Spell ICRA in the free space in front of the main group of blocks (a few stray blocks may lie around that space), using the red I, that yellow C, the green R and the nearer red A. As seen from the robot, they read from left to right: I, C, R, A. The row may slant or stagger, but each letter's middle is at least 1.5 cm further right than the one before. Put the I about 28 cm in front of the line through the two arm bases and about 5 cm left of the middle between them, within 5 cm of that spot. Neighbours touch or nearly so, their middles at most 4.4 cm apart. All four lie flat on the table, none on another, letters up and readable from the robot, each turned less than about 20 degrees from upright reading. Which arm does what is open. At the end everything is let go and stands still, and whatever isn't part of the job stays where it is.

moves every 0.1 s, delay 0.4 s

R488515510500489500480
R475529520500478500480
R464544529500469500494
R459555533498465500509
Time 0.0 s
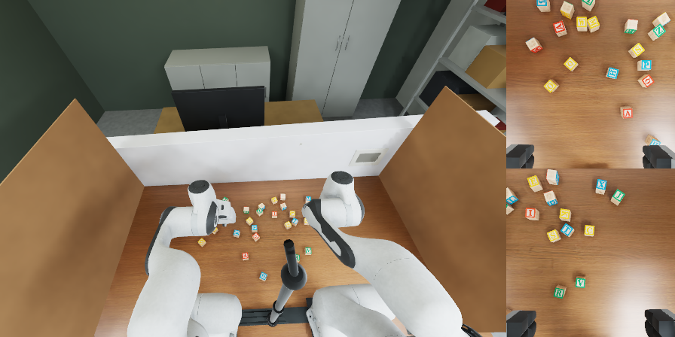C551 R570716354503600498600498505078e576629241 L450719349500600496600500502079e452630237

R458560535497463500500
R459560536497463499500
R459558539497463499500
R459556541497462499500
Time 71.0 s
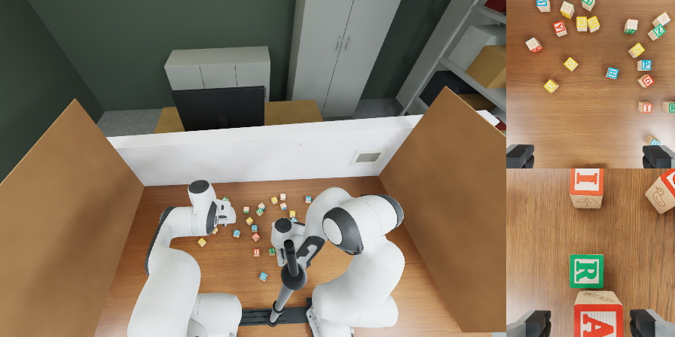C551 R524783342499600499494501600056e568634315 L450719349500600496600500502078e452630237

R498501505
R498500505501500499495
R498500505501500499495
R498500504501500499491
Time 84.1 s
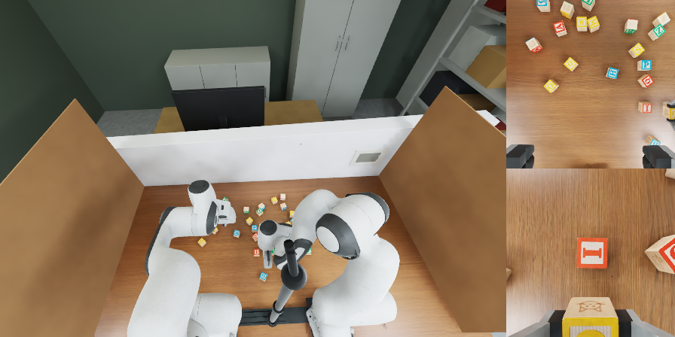C551 R507780340498600501495499600030e561635314 L450719349500600496600500502078e452630237

R500502502
R500501502
R500501502
hold
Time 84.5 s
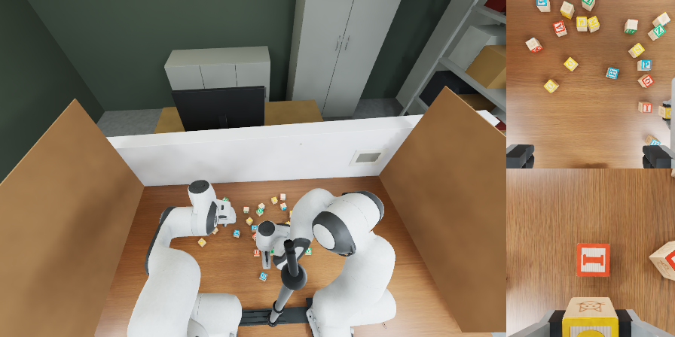C551 R506782340499600500495500600030e560636316 L450719349500600496600500502078e452630237

hold
hold
hold
hold
hold
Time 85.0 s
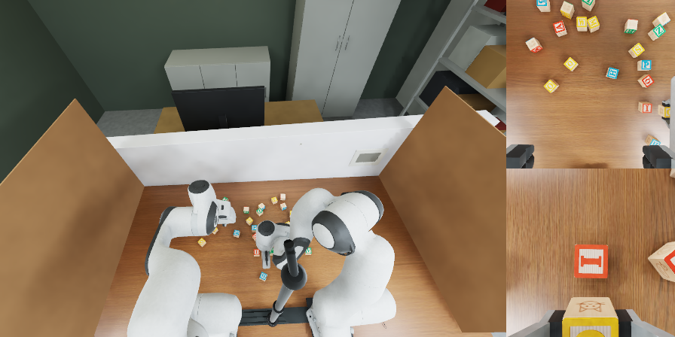C551 R506782340498600500495500600030e560637316 L450719349500600496600500502078e452630237

R499507500
R499513500
R498516499
R497517499
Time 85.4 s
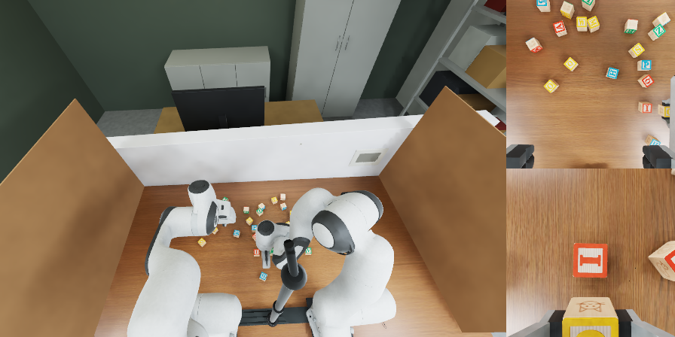C551 R506782341499600500495500600030e560637317 L450719349500600496600500502078e452630237

R496515499499501501500
R495513500
R495510500
R495509500
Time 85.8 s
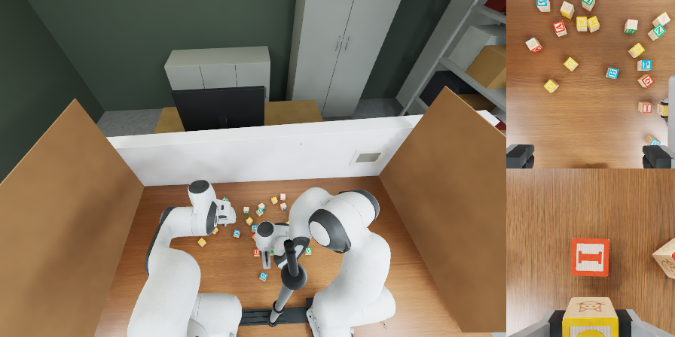C551 R507786341501600501494499600030e558639319 L450719349500600496600500502078e452630237

R495509499499501503500
R495509499499501503500
R495506499499501503500
R495503499500501503500
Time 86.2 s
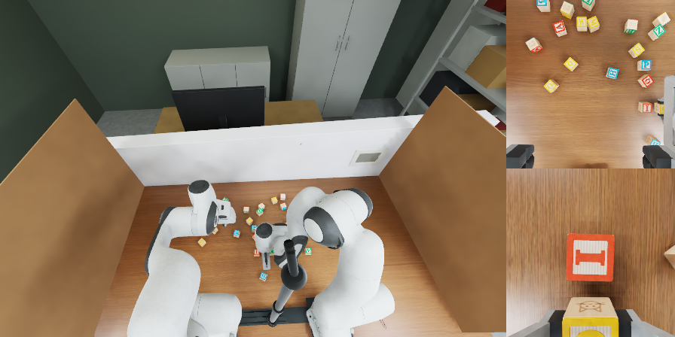C551 R507789341503600500495500600030e556642322 L450719349500600496600500502078e452630237

R494501499500501503500
R495499499500501503500
R495499499500501503500
R495499499499501503500
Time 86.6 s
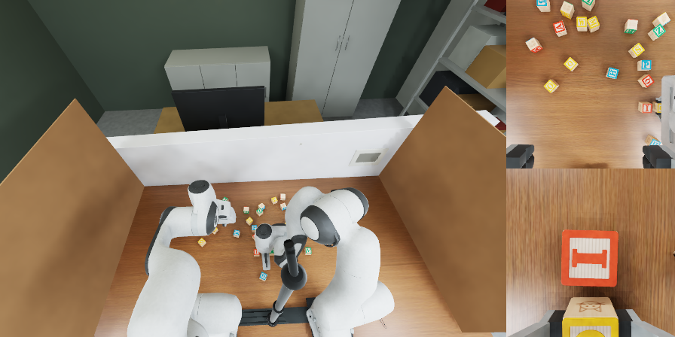C551 R507792341503600500495500600030e554643324 L450719349500600496600500502078e452630237

R496499499499501503500
R498499499
hold
hold
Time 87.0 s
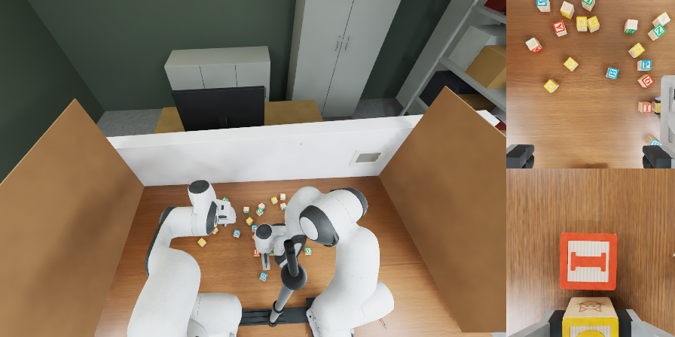C551 R506792341502600500495500600030e554644324 L450719349500600496600500502078e452630237

hold
hold
R501499500500500500529
R501499500500500500529
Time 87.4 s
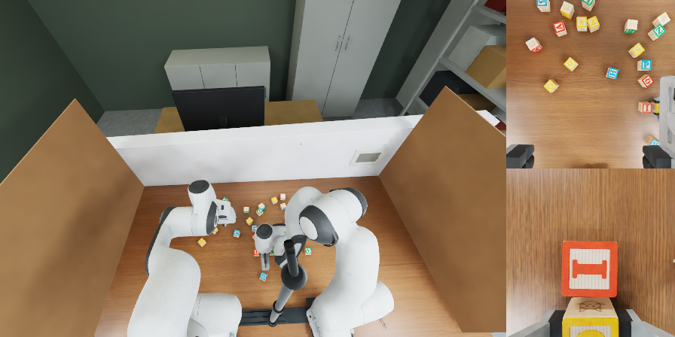C551 R505792341500600500496500600030e554644324 L450719349500600496600500502078e452630237

R501497500500500500519
R501496499
R501493499
R500489499
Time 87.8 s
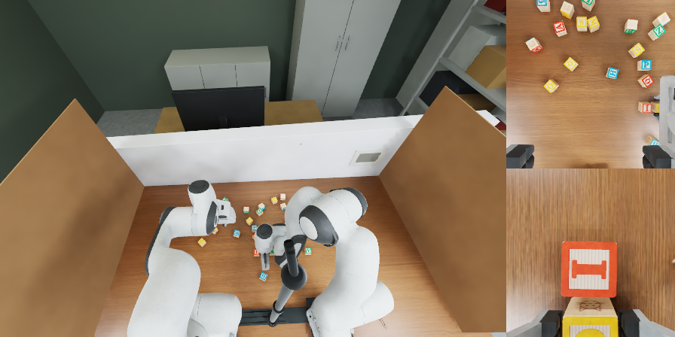C551 R505792341500600500496500600049e554644324 L450719349500600496600500502078e452630237

R500480498
R502471498
R511457499501498498500
R522447500502497497500
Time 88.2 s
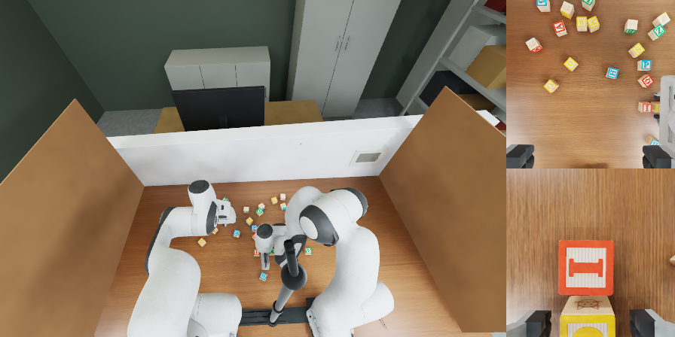C551 R505791341500600500497500600056e555643324 L450719349500600496600500502078e452630237

R545452501502497496500
R567462502503496495500
R584478501503496494500
R589489500502497494500
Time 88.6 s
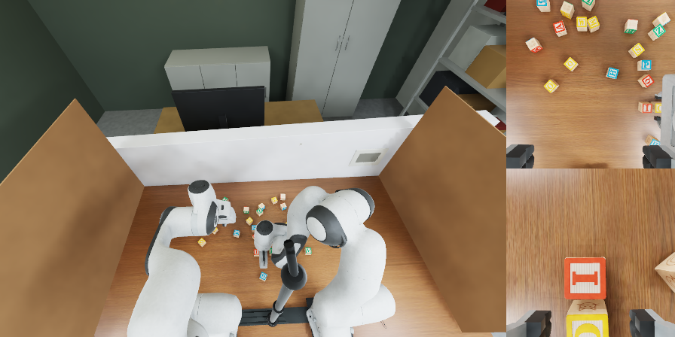C551 R503785341496600498499502600056e559640320 L450719349500600496600500502078e452630237

R581496498502497495500
R571500497502497496500
R552505496502496497500
R537508495501497498500
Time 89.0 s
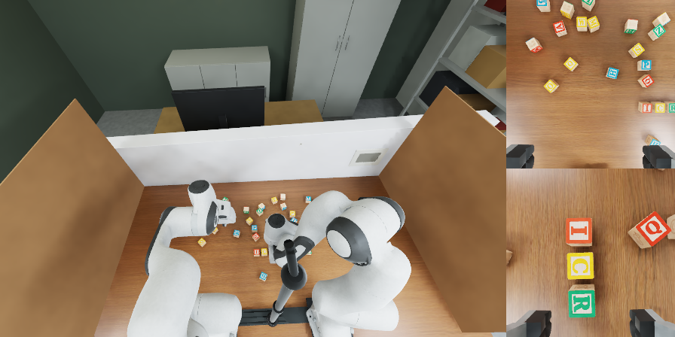C551 R521774344497600498499502600056e568630306 L450719349500600496600500502078e452630237

R521507495501496498500
R509505495
R500503494
R497501494
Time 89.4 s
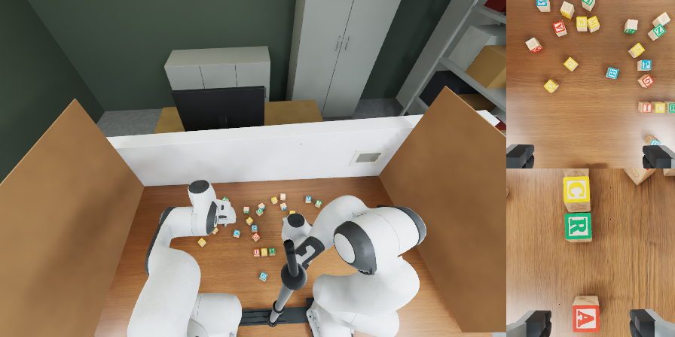C551 R539775345499600500498500600056e572628301 L450719349500600496600500502078e452630237

R498500495
R499500496
R500500497
R501500497
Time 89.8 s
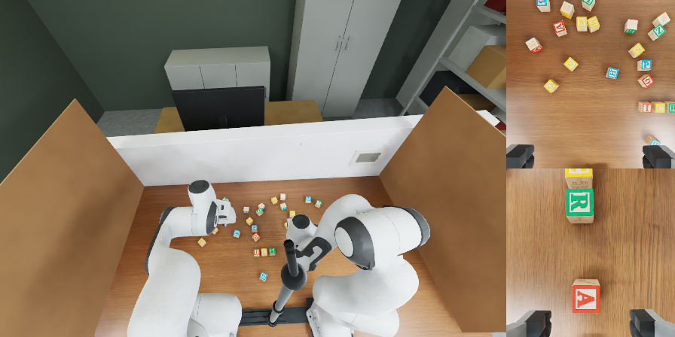C551 R542776345499600500497500600056e573628302 L450719349500600496600500502078e452630237

R501500498
R502500499
hold
hold
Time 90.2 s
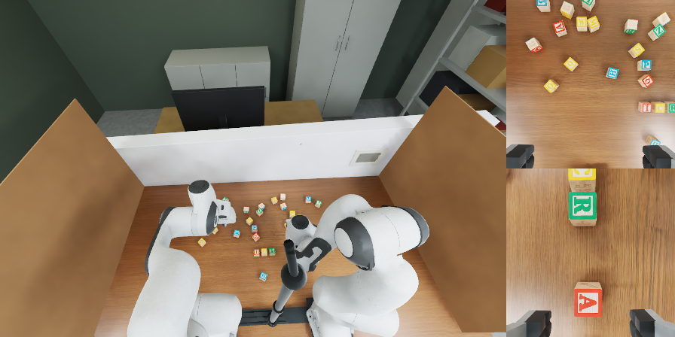C551 R541776344500600500496500600056e573628302 L450719349500600496600500502078e452630237

hold
hold
hold
R502512500
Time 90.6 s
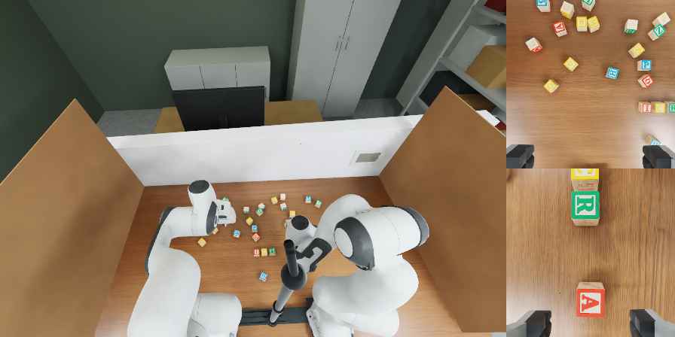C551 R541777344500600500495500600056e573628303 L450719349500600496600500502078e452630237

R504522500
R502523500500501501500
R497528501498502502500
R494528503497502503500
R493527505498502503500
R493523506498502503500
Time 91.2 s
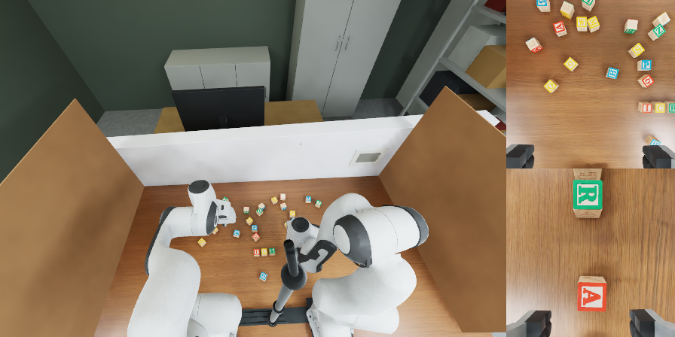C551 R543778343502600502494498600056e573629305 L450719349500600496600500502078e452630237

R493521505498501502500
R493519505498501502500
R493518504
R493517504499501503500
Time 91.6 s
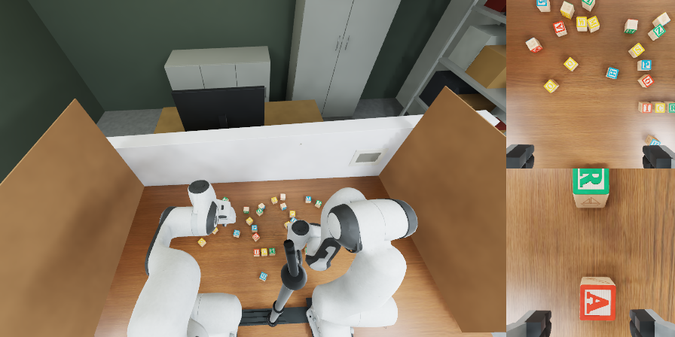C551 R544784342502600502496498600056e572634314 L450719349500600496600500502078e452630237

R494516504499501503500
R494516504498501502500
R494513504
R494511504
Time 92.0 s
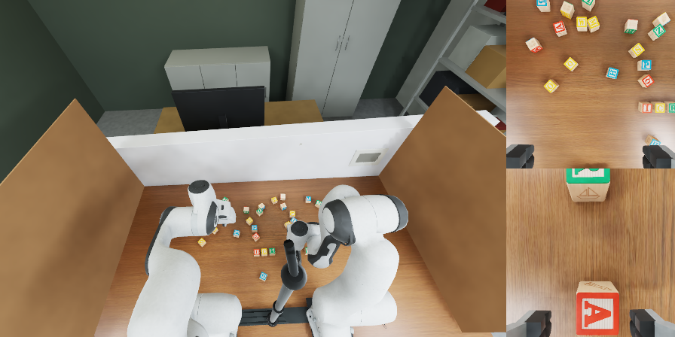C551 R544788342502600501497499600056e571637319 L450719349500600496600500502078e452630237

R494508503
R495507503
R495506503499500502495
R495506503499500502495
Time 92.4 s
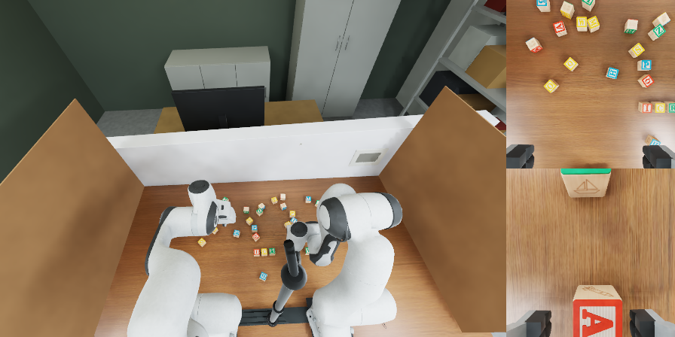C551 R544790343502600501497499600056e570639321 L450719349500600496600500502078e452630237

R495506502499500502491
R496505501499500502491
R498503501500500501491
R499501501500500501491
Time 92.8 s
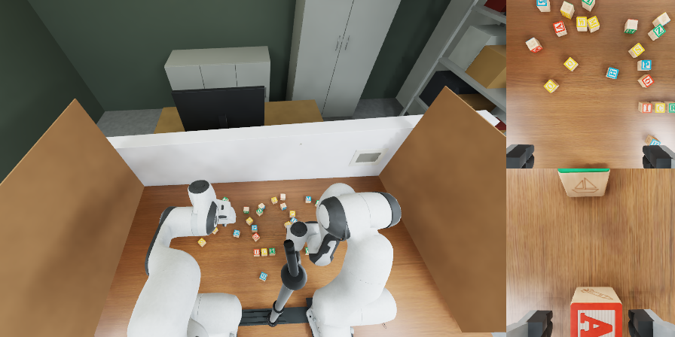C551 R543791343502600501497500600050e570639322 L450719349500600496600500502078e452630237

R500499500500500500491
R500498500500500500491
R500498500500500500495
R500498500500500500495
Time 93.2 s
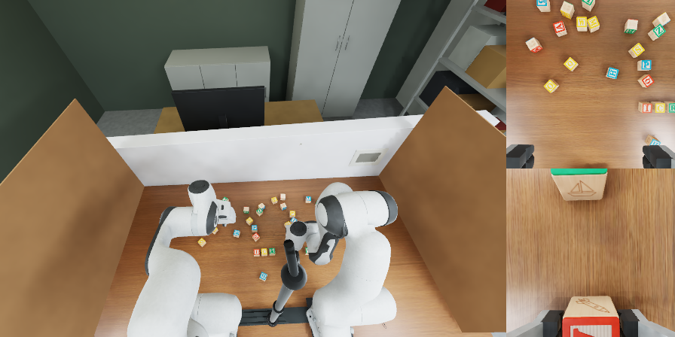C551 R542792343500600500497500600033e570641324 L450719349500600496600500502078e452630237

R500498500500500500495
R500498500500500500506
hold
R500498500
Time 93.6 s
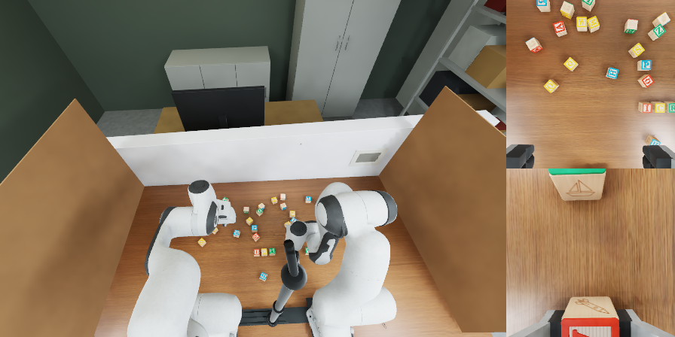C551 R542792343500600500498500600029e569641325 L450719349500600496600500502078e452630237

R501498499
R501498499
R501498498
R501498498
R501498498
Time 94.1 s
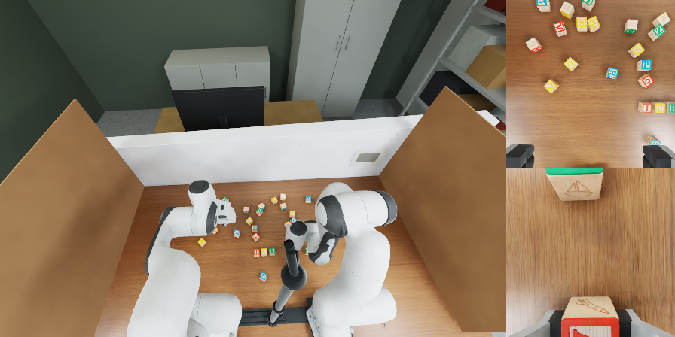C551 R542792344500600500498500600029e569641325 L450719349500600496600500502078e452630237

R501498499
hold
hold
hold
